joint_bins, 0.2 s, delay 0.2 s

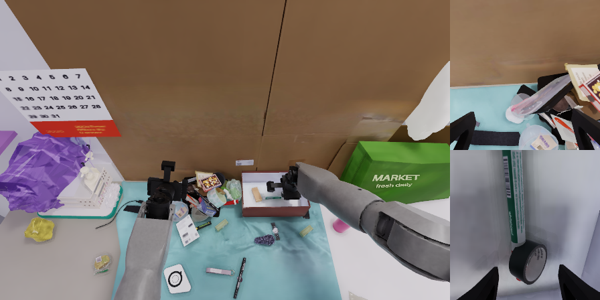R joints -45 -23 78 41 13 -16 45, 656 -218 44, 15 -1 -99, 99 3 15, 54. L joints -6 8 -1 -99 -1 41 -1, 594 271 246, 79 8 -61, -2 -99 -15, 89. Torso joints -75. Base. Camera 158 60 968, 63 1 -77, 1 -100 -1

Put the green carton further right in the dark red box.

126 111 127 163 128 112 137 153 128 128 128 128 128 128 128 255 128 128 128 128
